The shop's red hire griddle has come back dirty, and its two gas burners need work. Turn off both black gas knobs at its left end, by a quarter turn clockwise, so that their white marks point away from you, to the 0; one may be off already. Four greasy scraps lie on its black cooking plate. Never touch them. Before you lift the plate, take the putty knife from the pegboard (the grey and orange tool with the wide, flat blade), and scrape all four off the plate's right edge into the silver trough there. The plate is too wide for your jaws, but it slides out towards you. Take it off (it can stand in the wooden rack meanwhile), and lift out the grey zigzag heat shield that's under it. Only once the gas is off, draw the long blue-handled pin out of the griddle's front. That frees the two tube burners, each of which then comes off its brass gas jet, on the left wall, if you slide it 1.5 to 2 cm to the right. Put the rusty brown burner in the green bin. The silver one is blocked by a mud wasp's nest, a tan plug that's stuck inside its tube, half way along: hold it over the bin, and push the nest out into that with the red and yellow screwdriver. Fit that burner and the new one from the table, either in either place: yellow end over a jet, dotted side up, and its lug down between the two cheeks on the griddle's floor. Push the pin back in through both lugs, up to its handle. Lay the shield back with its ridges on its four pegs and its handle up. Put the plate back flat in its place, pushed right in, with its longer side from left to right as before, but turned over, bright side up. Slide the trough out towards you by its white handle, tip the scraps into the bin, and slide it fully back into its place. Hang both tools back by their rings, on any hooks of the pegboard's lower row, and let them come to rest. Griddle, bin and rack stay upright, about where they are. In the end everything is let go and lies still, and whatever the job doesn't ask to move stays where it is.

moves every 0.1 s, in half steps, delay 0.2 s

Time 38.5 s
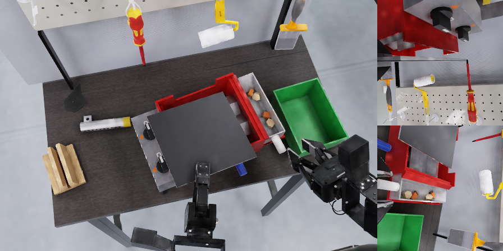C568 R561701317454550573585501553036e645627234 L509698307505508600511401507005e454664203

L454472492499500512496
L456472493499500512496
L448468487496502516496
L431462487497500520496
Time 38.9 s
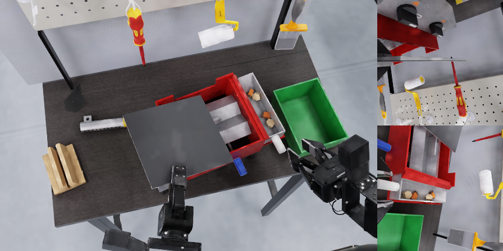C568 R561701317454550573585501553036e645627234 L498694304504513599522403512005e441660202

L454472492498500514496
L456472493498500514496
L445468490496502517496e449468481
L431464488495500519496e440458476
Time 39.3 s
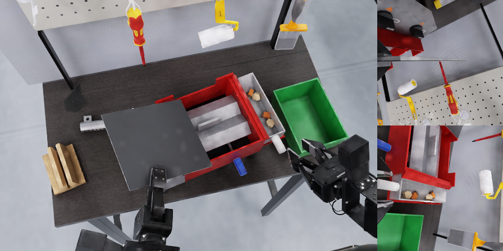C568 R561701317454550573585501553036e645627234 L487690301502519598533407517005e430655201

L451474492499498512496
L454482494496500517496
L441480495491502527496
L444478500494500523496
